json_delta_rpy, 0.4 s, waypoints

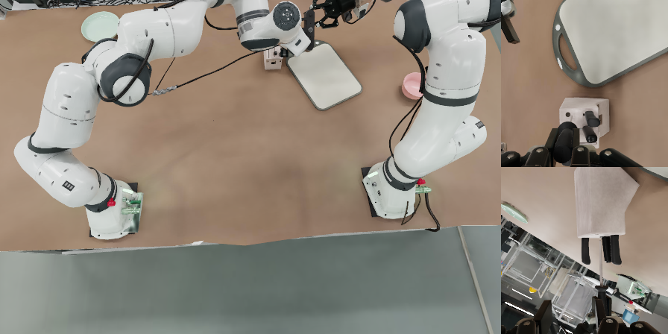R 590 -264 241, -21 92 -33, -79 -36 -50, 45. L 507 -160 223, 53 -13 -84, -84 2 -54, 16. Camera -286 18 1078, 33 -2 -94, -7 -100 0

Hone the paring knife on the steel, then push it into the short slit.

{"right": {"position": {"x": 0.3, "y": 0.4, "z": 1.0}, "rotation": {"roll": 0.1, "pitch": -0.1, "yaw": -0.2}, "grip": 0.50}, "left": {"position": {"x": 6.9, "y": -0.6, "z": -4.1}, "rotation": {"roll": 0.0, "pitch": -0.9, "yaw": 0.4}, "grip": 0.00}}
